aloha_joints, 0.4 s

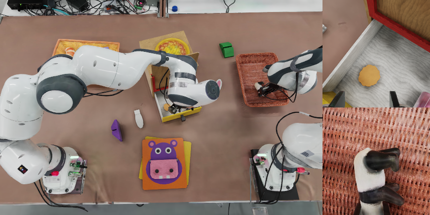R joints -26 7 18 -160 18 163 -38, 355 -556 31, -4 14 -99, 25 -96 -14, 25. L joints -41 45 -41 -89 46 103 -147, 270 -42 112, 23 34 -91, 78 -63 -4, 56. Camera -98 23 1034, 35 0 -94, -1 -100 -1
[-0.717, 0.790, -0.711, -1.560, 0.809, 1.790, -2.557, 0.66, -0.446, 0.121, 0.313, -2.788, 0.314, 2.840, -0.666, 0.30]

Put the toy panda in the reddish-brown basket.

[-0.714, 0.794, -0.711, -1.563, 0.807, 1.794, -2.558, 0.66, -0.449, 0.111, 0.313, -2.795, 0.321, 2.839, -0.670, 0.05]
